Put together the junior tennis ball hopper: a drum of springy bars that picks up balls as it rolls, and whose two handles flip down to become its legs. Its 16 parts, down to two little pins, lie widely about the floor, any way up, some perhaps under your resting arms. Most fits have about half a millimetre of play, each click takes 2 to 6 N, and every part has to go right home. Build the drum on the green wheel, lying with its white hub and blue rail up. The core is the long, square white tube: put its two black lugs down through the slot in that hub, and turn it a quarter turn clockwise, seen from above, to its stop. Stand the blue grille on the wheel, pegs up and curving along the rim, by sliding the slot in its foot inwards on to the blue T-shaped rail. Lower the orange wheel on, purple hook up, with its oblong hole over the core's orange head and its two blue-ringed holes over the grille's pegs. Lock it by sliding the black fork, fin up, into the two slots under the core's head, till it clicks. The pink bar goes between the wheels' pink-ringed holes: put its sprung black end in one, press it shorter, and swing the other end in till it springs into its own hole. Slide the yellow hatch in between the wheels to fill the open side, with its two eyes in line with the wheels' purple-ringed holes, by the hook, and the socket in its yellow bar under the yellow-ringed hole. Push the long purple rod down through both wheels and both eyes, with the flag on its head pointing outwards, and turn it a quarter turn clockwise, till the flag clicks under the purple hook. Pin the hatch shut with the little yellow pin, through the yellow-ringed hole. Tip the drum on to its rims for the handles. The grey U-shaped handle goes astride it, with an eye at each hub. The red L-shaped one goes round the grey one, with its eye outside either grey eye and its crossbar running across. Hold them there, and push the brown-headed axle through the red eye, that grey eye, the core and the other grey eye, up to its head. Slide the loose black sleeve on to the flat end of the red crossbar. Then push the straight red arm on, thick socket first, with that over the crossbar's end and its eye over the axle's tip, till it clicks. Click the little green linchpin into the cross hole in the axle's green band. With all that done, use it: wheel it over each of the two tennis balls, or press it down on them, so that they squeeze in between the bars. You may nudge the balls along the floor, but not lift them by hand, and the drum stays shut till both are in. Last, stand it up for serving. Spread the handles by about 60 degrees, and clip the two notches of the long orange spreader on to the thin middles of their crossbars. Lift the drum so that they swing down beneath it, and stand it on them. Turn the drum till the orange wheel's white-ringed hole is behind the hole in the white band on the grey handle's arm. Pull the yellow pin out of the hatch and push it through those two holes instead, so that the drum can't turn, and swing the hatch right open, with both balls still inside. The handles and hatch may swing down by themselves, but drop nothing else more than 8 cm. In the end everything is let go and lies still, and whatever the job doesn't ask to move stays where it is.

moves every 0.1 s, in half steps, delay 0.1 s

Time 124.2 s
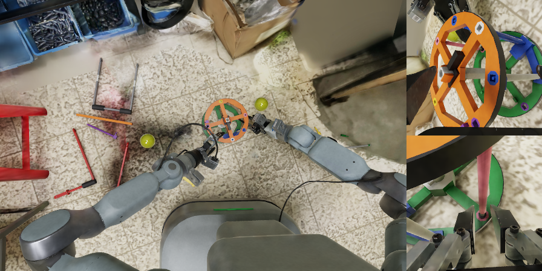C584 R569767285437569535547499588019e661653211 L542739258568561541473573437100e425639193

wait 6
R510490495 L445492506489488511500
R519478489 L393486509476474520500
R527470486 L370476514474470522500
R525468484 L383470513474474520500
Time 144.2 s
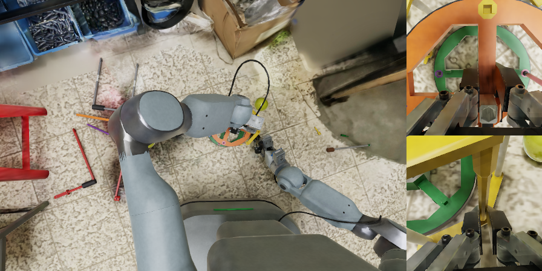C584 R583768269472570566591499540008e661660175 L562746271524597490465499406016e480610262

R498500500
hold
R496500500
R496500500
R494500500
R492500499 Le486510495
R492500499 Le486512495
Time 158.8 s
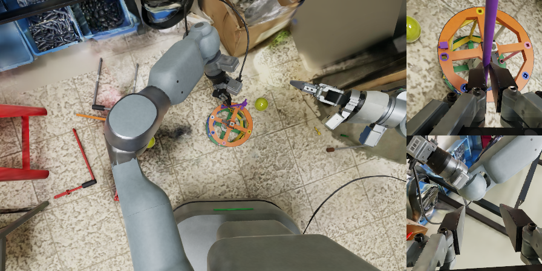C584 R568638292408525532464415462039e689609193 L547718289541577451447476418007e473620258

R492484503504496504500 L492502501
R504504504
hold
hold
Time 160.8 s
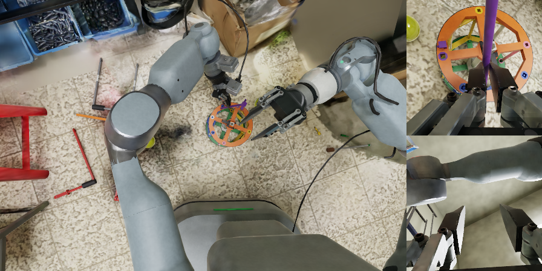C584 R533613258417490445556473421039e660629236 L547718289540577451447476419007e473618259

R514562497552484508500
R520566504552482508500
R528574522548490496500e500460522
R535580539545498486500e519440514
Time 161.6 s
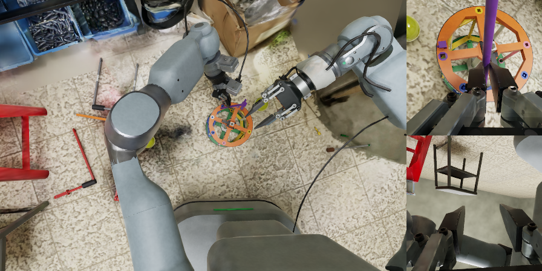C584 R546647269429542444568522430039e660618242 L547718289540577451447476419007e473618259

R557594567542504479500e524448496
R561596567542504477500
R559596563540504477500
R553590560542504479500
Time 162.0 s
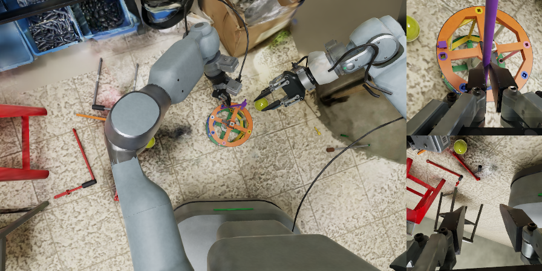C584 R560670286438572468571533438039e665610240 L547718289540577451447476419007e473618259

R538578545533504485500e517474489
R522566526523502488500e508474497
R505548508511498491500
R486528495
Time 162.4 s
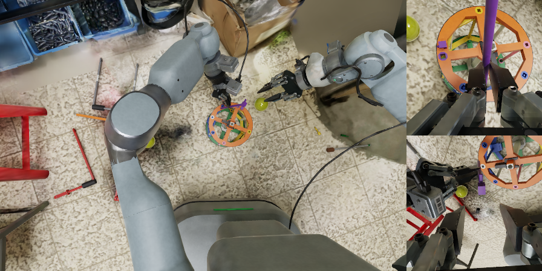C584 R566683293445581483573538443039e667607239 L547718289540577451447476419007e473618259

R480522494
R487520493e493480511
R494512496e497476508
R500502500
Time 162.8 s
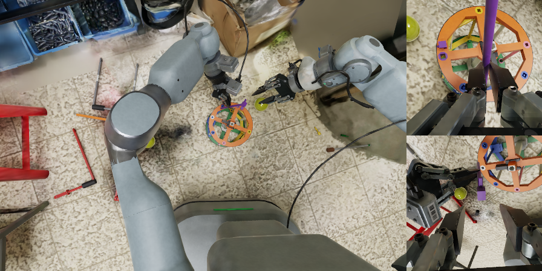C584 R563688292445582483573537443039e666607240 L547718289540577451447476419007e473618259

hold
hold
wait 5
R488518495500500500483
R477532492500500500483
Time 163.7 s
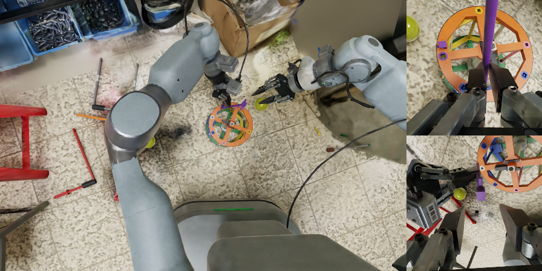C584 R562688292445582483573538443035e665606241 L547718289540577451447476419007e473618259

R477538488498500500488
R483530493e487484515
R488524495e489472515
R494518496
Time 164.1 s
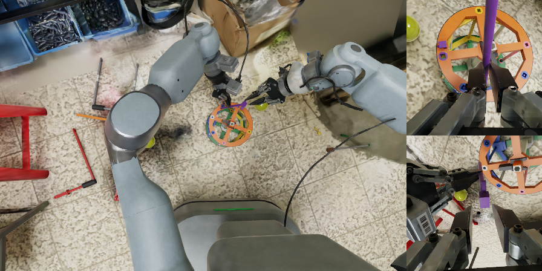C584 R558694290444581483573538443023e662606243 L547718289540577451447476419007e473618259

R494514496
R494514498
R494516496e489474513
R494516496e487468515
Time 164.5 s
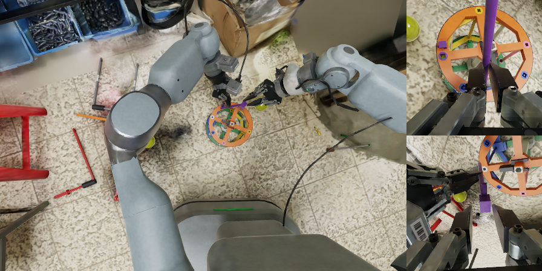C584 R556697290444581483573538443023e661605245 L547718289540577451447476419007e473618259

R498512498
R498506500500500500477
R498504500500500500477
R500502500500500500488e493476507
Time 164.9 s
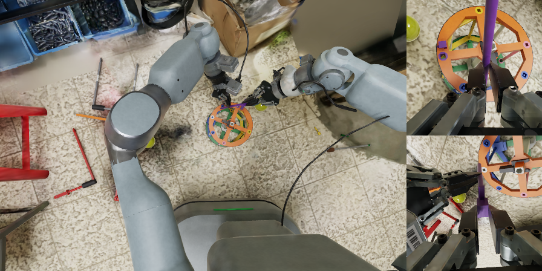C584 R555699289445581483573538443012e659601247 L547718289540577451447476418007e473618259

R500502500500500500489e493476507
R502502500500500500489
R500502500500500500489
hold
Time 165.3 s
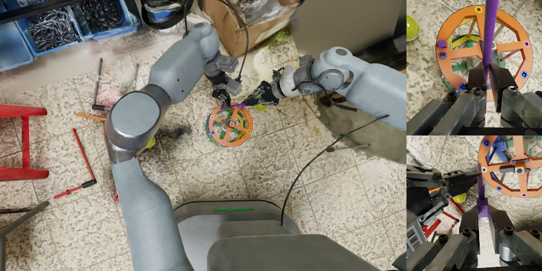C584 R555699289444581483573538443011e658599248 L546718289540578451447476419007e473618259

hold
hold
hold
hold
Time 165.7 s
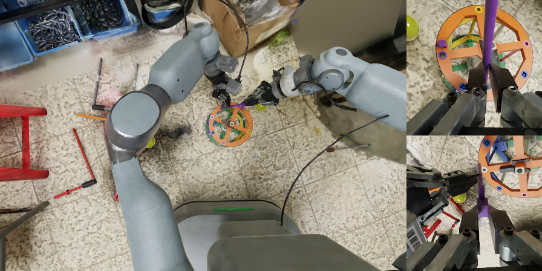C584 R555699289444581483573538443011e658599248 L546718289540578451447476419007e473618259

hold
L502498500500500500514
L502498500500500500513
L500500500500500500511
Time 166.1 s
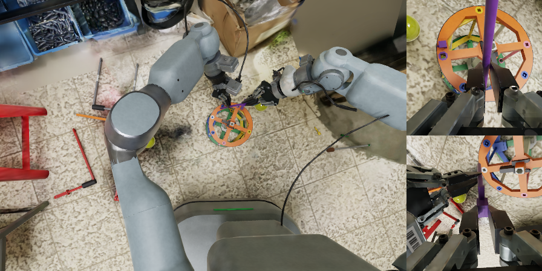C584 R555699289444581483573538443011e658599248 L547718289541577451447476418013e473618259

L496504500
L496504500
L496502500
L496502500
L487480513
L476458528
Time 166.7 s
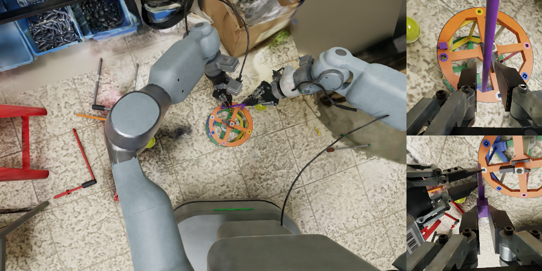C584 R555699289444581483573538443011e658599248 L547717289540577451447476419019e473617259

L471446540
L471446540
L484468523e505476506
L497490512e506486504
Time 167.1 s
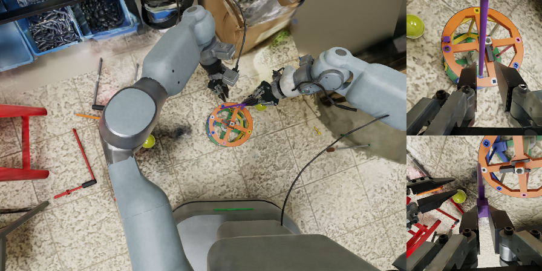C584 R555699289444581483573538443011e658599248 L542708295540577451447476419019e473613260

L496504502
hold
hold
hold
R509494509502488478490 L492512497487480493540
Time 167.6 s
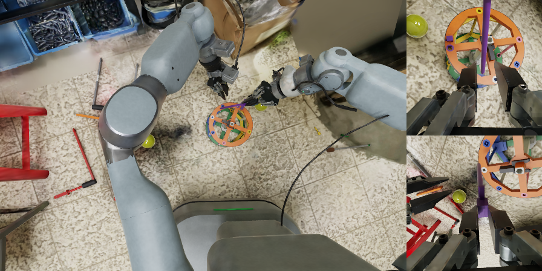C584 R555699289444581483573538443011e655597250 L541707296540577451447476418019e472613259

R519490518503474458490 L486522497473460486540
R512478529506470454490 L470534500467450487540
R522486530506472450490e385424553 L472530504467450487540
R518498526505480462490e396432540 L478528502467450487539
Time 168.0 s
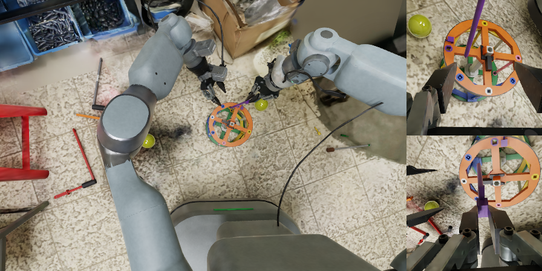C584 R558697292473594477590515458011e644591257 L539711296560564452468464412068e469621256

R516504521504484472490 L476530502467450487526
R519520512501494484490 L474530500467450489511
R502526504 L476530500465452491500
R504526500e480490504 L476530500463454491500e473540464
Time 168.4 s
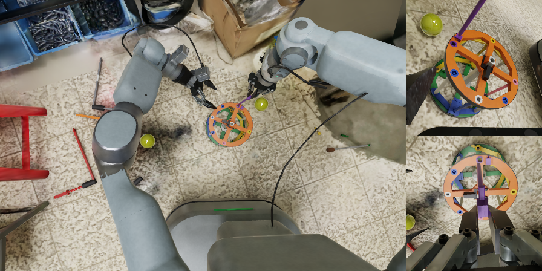C584 R560699295491597477594501467011e629583262 L535717296581547464496444417100e463631249

R502522496e476484504 L478530500463454491500
R504510502 L472534500462454495500
R504504502 L474530498462454493500
L480528496461456491500
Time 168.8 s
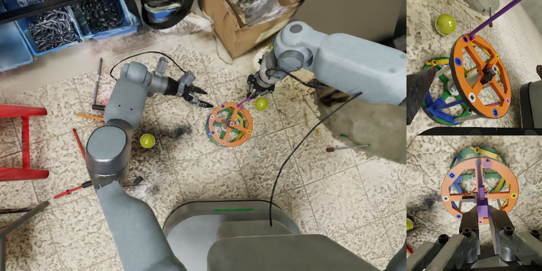C584 R560702295491597477594501467011e627582263 L530723297592534483517423439100e456639240

Re488484501 L480528494461456491500
Re486482501 L478528496460456493500
L478528494458458493500
L493514493476478494500
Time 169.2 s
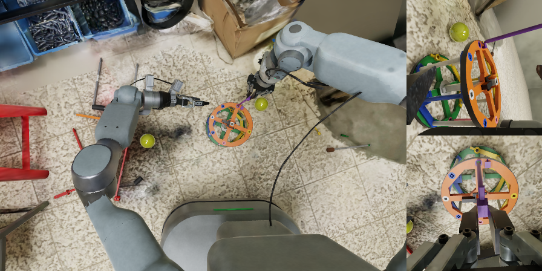C584 R561702295492597477594500467011e625580263 L525729297596528506528408472100e448643230

L503502492494496498500
L502492504
L500496504
L498496506
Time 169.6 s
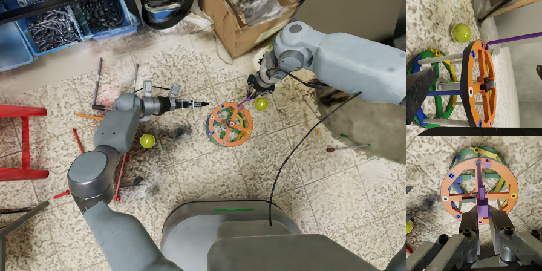C584 R561702295492597477594500466011e625580263 L525731296596527510528406480100e446645227

L498496506
L498496504
hold
hold
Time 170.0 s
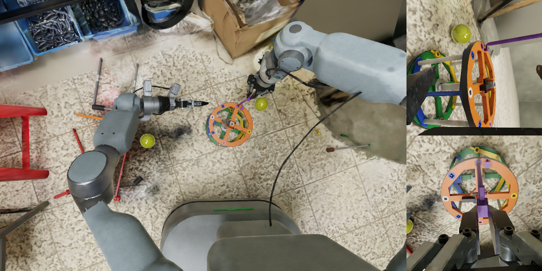C584 R561702295491597477594500467011e625580263 L524731296596527510528406480100e446644227

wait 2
R500502500
R500504498
R500506498
R500506498
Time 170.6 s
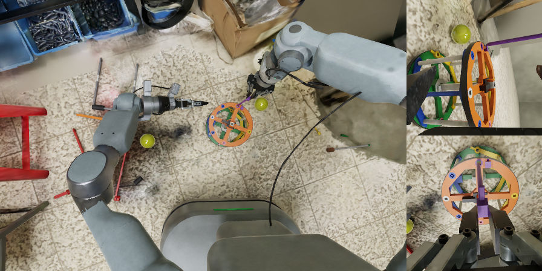C584 R560703295491597477594501466011e625580263 L524730296596527510528406480100e446644227

R500508498
R502508500
R502510500e488498503
R502508500498500500490e488496503
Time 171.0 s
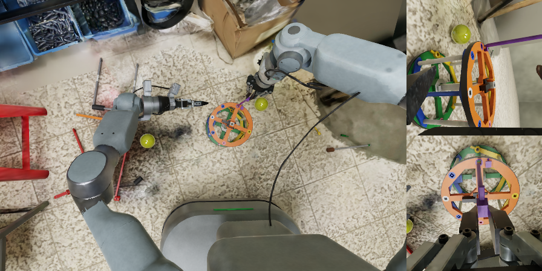C584 R560704295491597477594501466011e624580263 L524730296596527510528406480100e446644227

R502504500
R504500504
hold
hold
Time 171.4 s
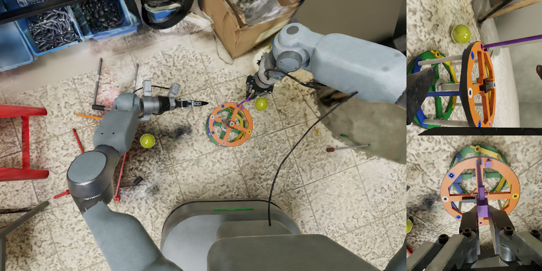C584 R560704295491597476594500467011e623580264 L524730296596527510528406480100e446644227

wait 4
R500502502
R500502502500500498490
hold
hold
hold
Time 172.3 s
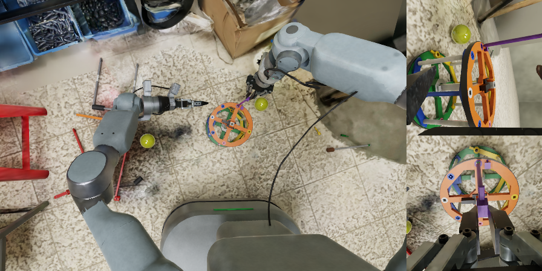C584 R560705295492597476594500467011e623580264 L524730296596527510528406480100e446644227

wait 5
R500502500
R500504500
R500504500
R502504500
R502504502
R502504502
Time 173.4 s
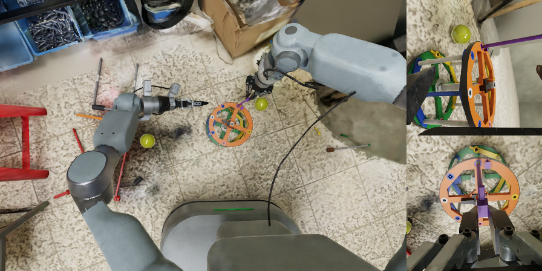C584 R560705295492597476594500467011e622581264 L524730296596527510528406480100e446644227

R500504502
R500506500
R500506500
R502506500
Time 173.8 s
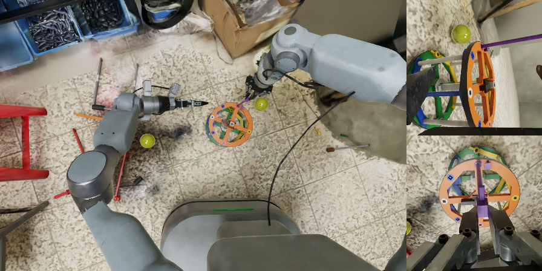C584 R560706295492597476594500467011e622581264 L524730296596527510528406480100e446644227

R500506502
R500506502
R500504500
R502504500
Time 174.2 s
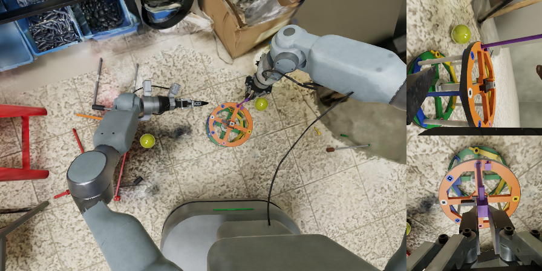C584 R560707295492597476594499466011e622582264 L524730296596527510528406480100e446644227

R500506500
R500506500
R500506502
R500506502
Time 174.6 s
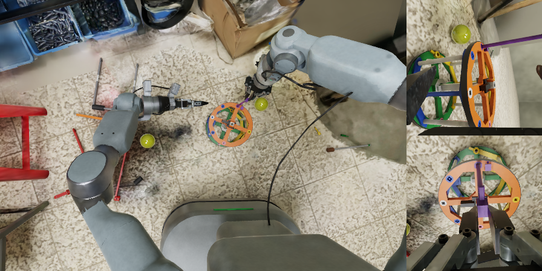C584 R560708295492597476594499467011e622582264 L524730296596527510528406480100e446644227

R502506500
R502506500
hold
hold
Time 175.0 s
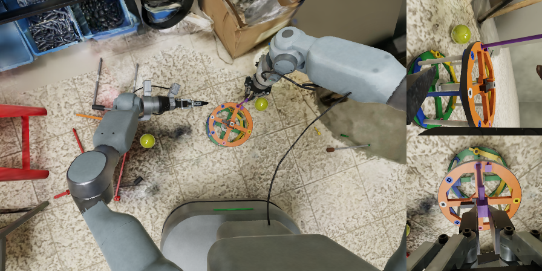C584 R560709295492597476594499466011e622583264 L524730296596527510528406480100e446644227

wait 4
R500506500
R500514500
R500522500
R500526500
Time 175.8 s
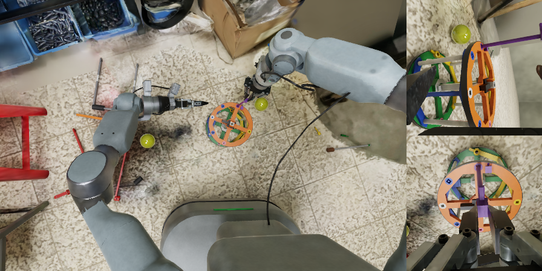C584 R560711295492597476594500467011e621584265 L524730296596527510528406480100e446644227

R500532500
R500536500
R500538500
R500540500
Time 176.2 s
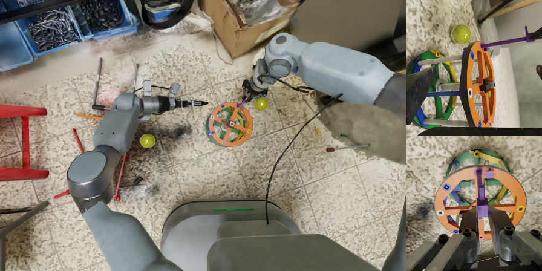C584 R560719295492597476594500467011e619589265 L524730296596527510528406480100e446644227

R500542500e478520504
R500542500e476518504
R502524500
R502520500
